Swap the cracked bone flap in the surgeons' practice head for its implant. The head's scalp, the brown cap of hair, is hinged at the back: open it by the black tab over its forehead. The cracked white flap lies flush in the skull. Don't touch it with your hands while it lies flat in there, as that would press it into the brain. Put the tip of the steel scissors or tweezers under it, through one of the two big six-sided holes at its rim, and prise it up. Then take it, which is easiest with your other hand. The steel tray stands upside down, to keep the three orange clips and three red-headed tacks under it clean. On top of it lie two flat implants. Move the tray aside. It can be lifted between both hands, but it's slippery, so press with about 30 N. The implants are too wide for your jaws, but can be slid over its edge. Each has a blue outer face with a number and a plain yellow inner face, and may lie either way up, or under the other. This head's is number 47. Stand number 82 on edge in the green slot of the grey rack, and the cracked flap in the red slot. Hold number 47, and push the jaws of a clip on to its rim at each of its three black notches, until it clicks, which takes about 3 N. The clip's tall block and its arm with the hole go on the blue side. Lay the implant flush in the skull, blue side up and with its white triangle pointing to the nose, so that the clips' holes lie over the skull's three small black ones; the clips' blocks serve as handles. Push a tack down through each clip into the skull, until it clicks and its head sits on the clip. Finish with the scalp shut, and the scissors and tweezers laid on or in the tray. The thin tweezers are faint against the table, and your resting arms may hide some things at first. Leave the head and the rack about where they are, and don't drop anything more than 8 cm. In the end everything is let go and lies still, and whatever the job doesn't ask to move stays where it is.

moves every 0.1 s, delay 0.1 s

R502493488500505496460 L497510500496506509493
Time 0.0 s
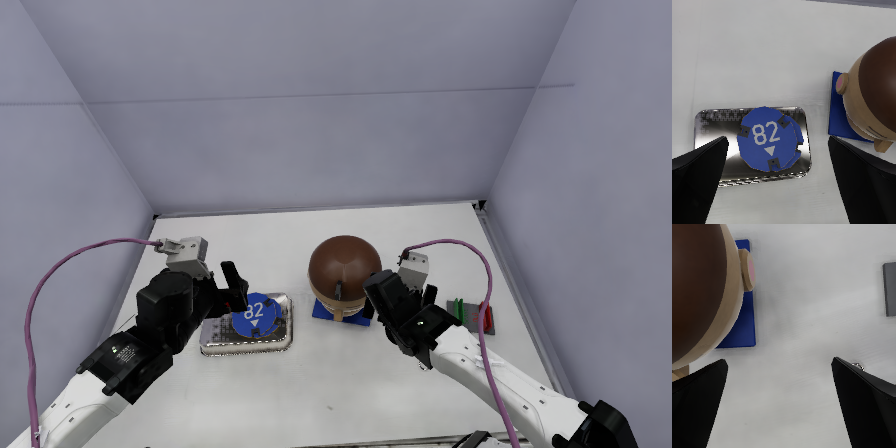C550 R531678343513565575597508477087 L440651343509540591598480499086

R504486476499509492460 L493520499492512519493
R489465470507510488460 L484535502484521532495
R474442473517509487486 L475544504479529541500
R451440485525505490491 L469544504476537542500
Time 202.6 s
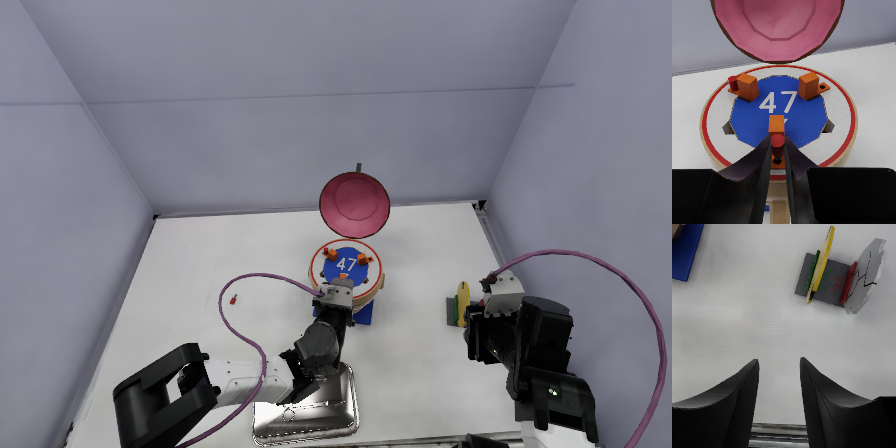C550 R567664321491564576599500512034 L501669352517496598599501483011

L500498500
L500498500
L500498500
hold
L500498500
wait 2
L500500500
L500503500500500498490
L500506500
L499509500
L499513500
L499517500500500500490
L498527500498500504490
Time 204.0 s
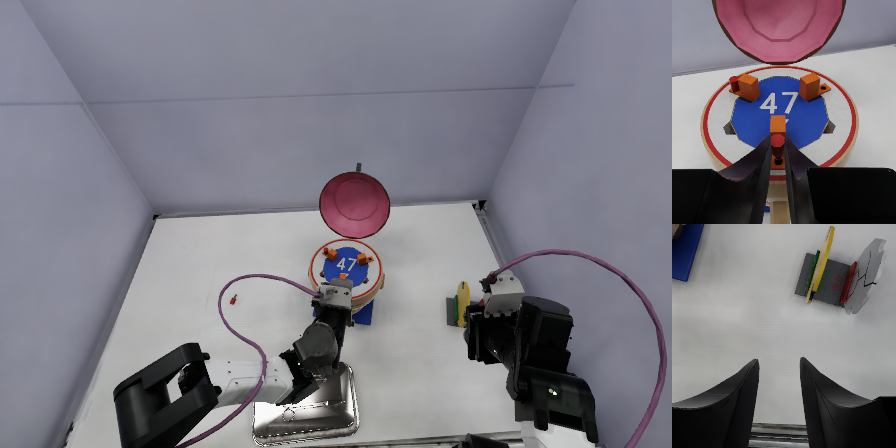C550 R567664321491564576599500512034 L500669352517495598599500483011

L497534499496500507490
L496535498495500508490
L494538497494499510490
L494537496494499511490
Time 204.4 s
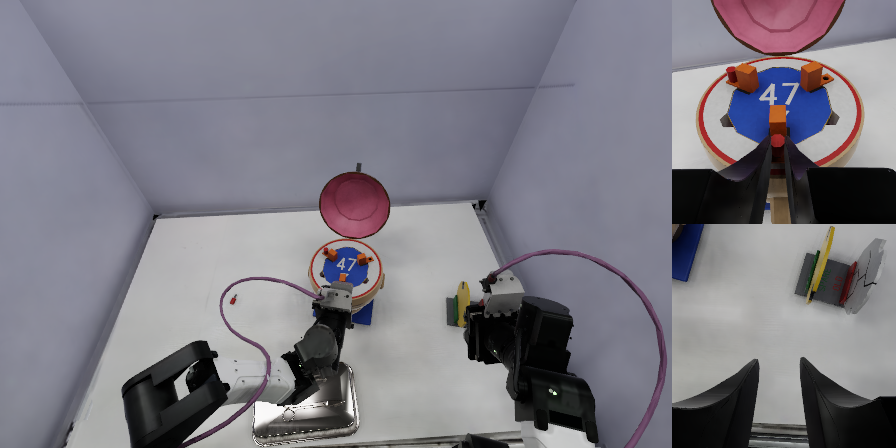C550 R567664321491564576599500512034 L500673353518496598598501482011

L494535496494499511490
L494535496494499511490
L494535496494499510490
L496527497495499508490
L497519498497499505490
L498513498498500503490
L499508499499500501490
L499509499
L499509499
L499509499
L499509499
L499509499
L499509499
L499509499
L499509499
L499508499
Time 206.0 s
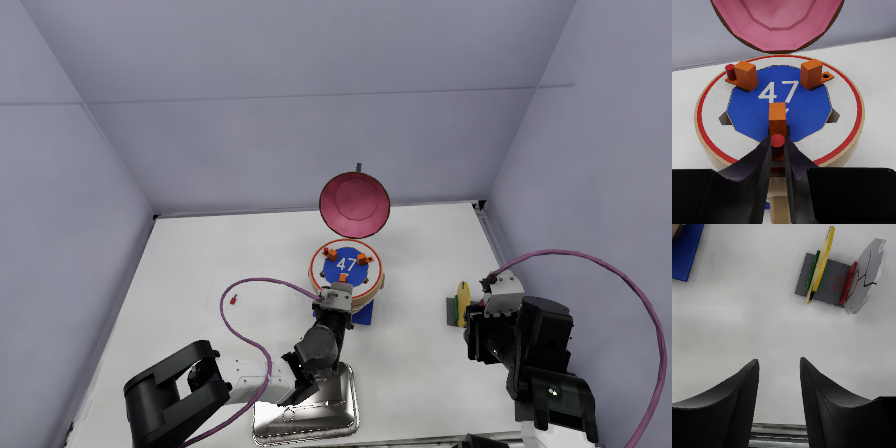C550 R567664321491564576599500512034 L500673353518496598598500482011

L499508499
L499508499498500502490
L500508499498500503490
L500508499498500503490
L499508499498500503490
L499508499498500503490
L499508499498500503490
L499507499498500503490
L499507499498500503490
L499506500
L499506499
L499506499
L499506499
L499506499
L499506500
L499506500
L499506500
L499506499
L500506499
L499506499499500502521
L499506499499500502521
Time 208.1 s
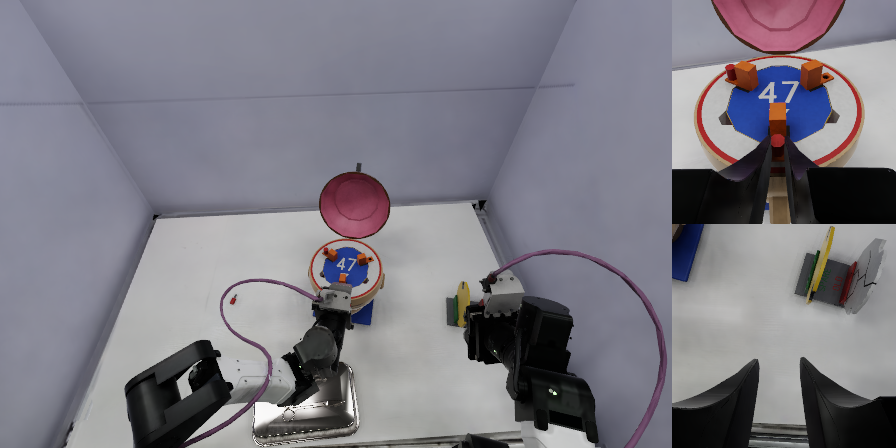C550 R567664321491564576599500512034 L500673353518496598598500482011

L499505499499500502519
L503503499
L503501499
L503501499
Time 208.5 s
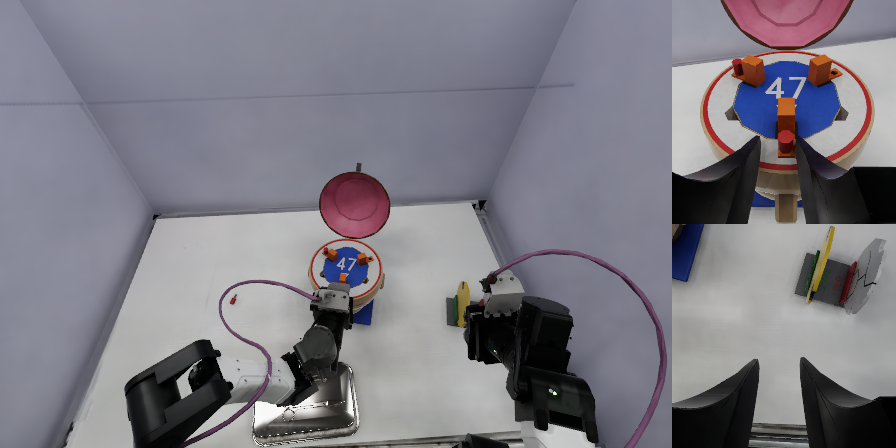C550 R567664321491564576599500512034 L499675353515497599599500485030

L503501499
L503501499
L503501499
L502492494499502503500
L501483488498502506500
L493473488496503510500
L486464488494504513500
L468457497492506514500
L451451507490506513500
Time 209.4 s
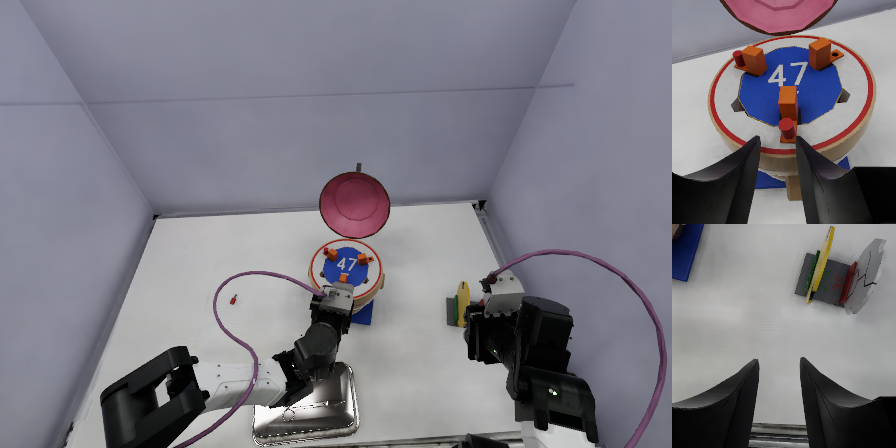C550 R567664321491564576599500512034 L496674349518509598597513481031

L438464520485506509500
L434480529481505505500
L438503528477504501500
L446516525474505498500
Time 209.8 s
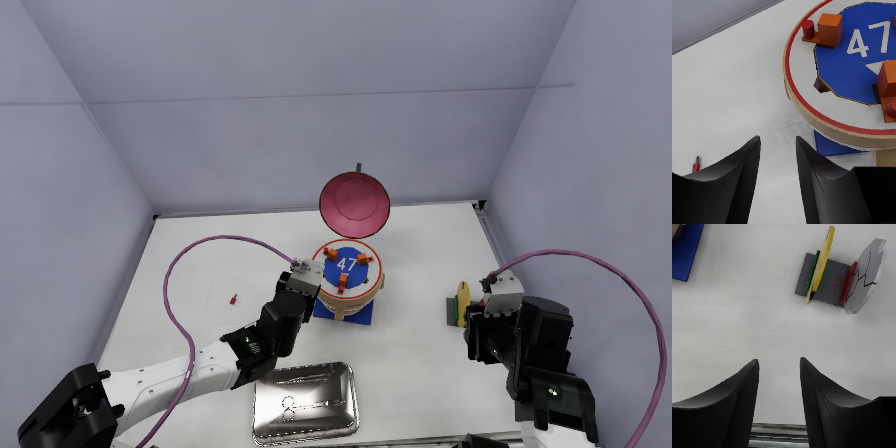C550 R567664321491564576599500512034 L473674354513534593594526477031

L453512524477504492500
L458503529483503486500
L460501536490502483500
L459504542495503482500
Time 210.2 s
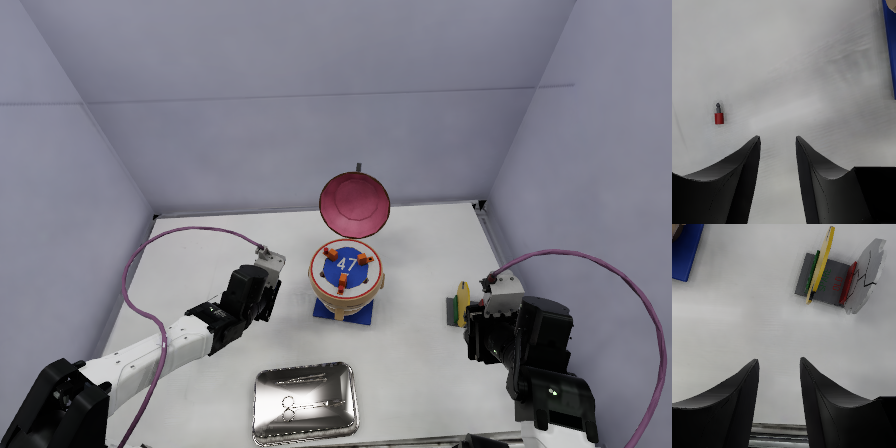C550 R567664321491564576599500512034 L448692355507567574594520473031

L459504544501502482500
L458501546506502484500
L468492543511502487500
L477486541514502490500
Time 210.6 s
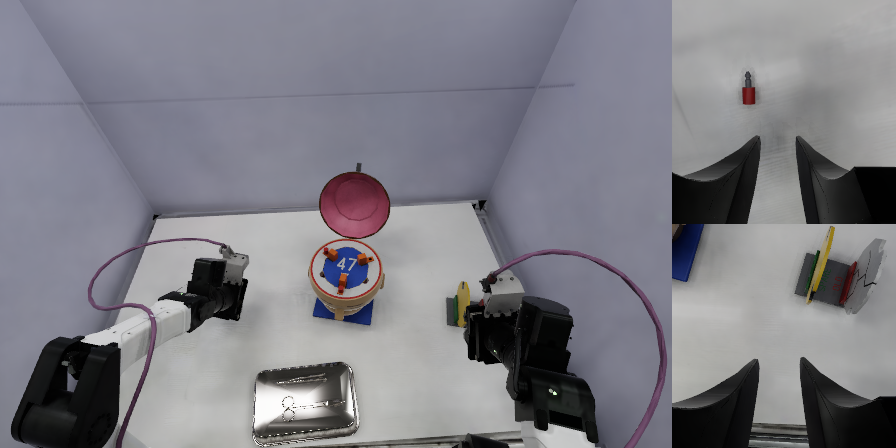C550 R567664321491564576599500512034 L427707357509581558598503480031

L493475541518504493500
L504467541521505495500
L509463542523506497500
L509461542523505497500
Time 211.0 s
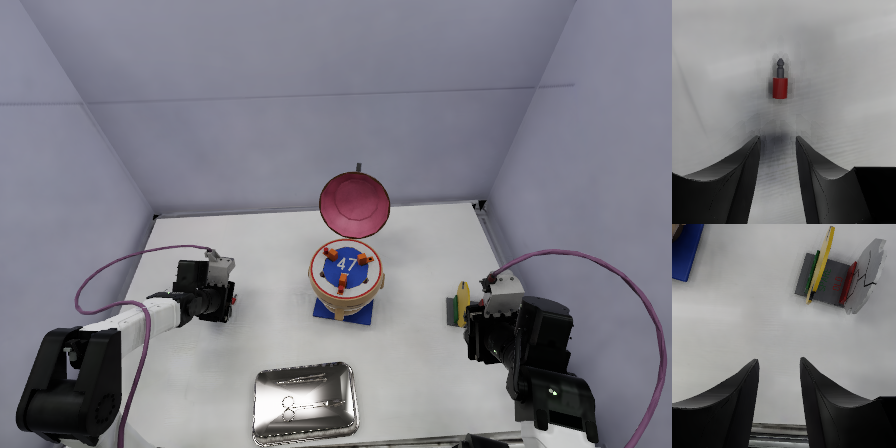C550 R567664321491564576599500512034 L421711356512583554598497483031

L508461542523505498500
L508461542522504498500
L507462540522504498500
L506464537520502498500
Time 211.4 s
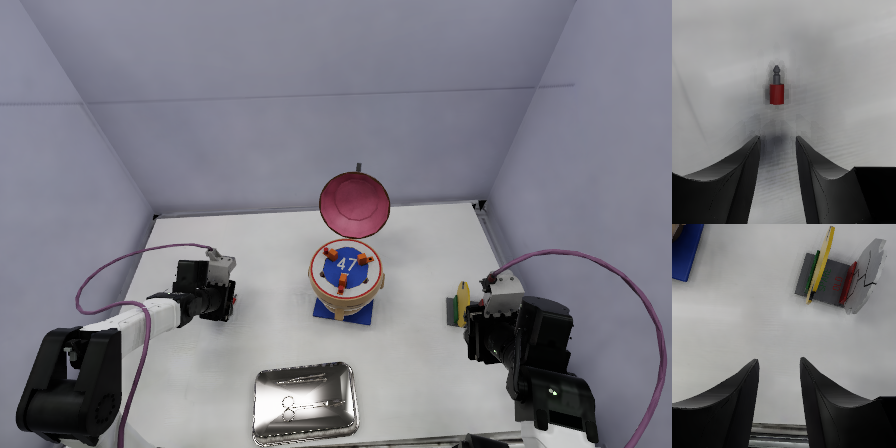C550 R567664321491564576599500512034 L421711358514581556598497480031

L504466534518501498500
L503470529516500498500
L502477524512500499500
L501486515508500499500
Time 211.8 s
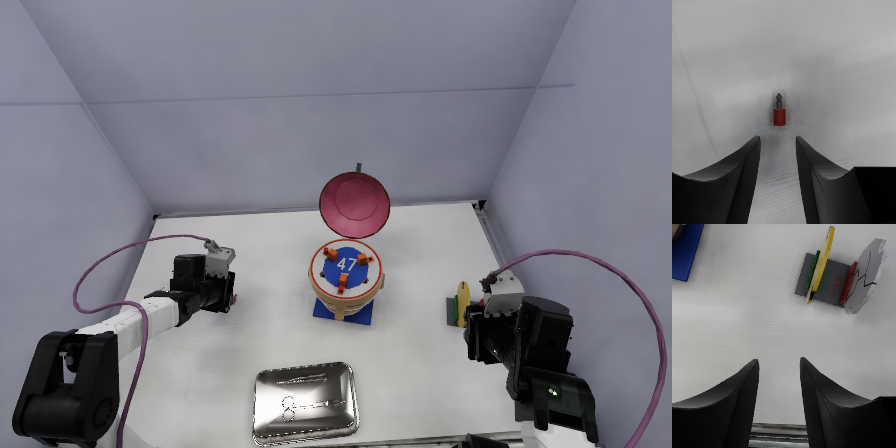C550 R567664321491564576599500512034 L422704364516574565598499478031

L501495508504500500500
L500500502
L500503499
L499504498
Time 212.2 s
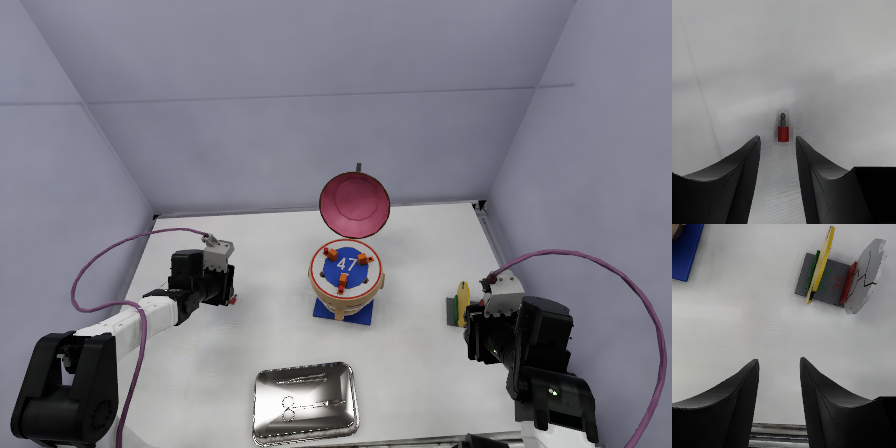C550 R567664321491564576599500512034 L423701368516570570597500478031

L499505497
L499505497
L499504497
L499504497
L499505497
L499504497
L499504497
L502514498499500500493
L505523500501500499493
L504530499500500500494
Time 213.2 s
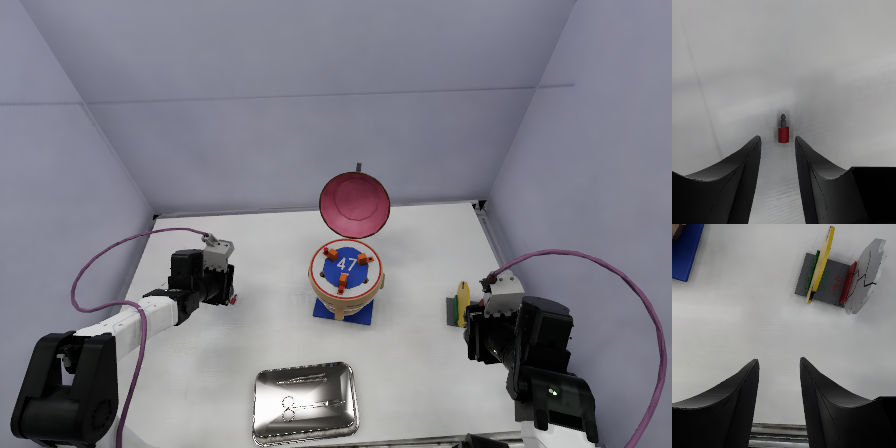C550 R567664321491564576599500512034 L423701368516569570597500478027

L504535497
L503532496498500500500
L502528497498500500500
L502520498
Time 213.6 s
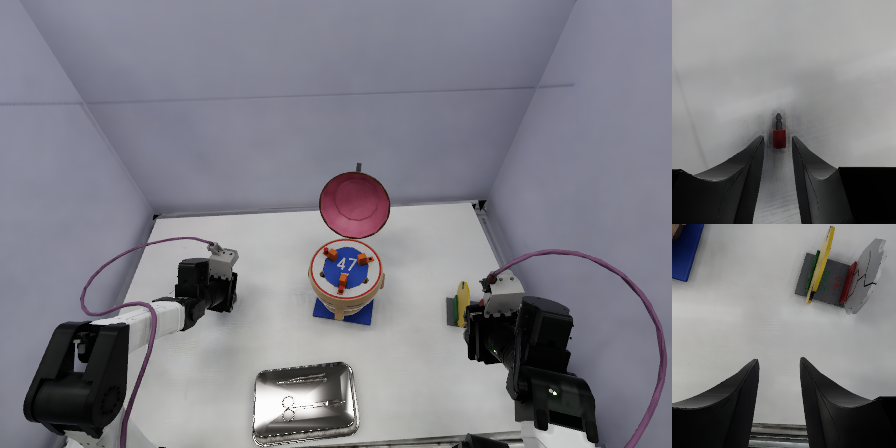C550 R567664321491564576599500512034 L423710367516571569597500477024

L502514498
L501508498
L501506498
L501507497
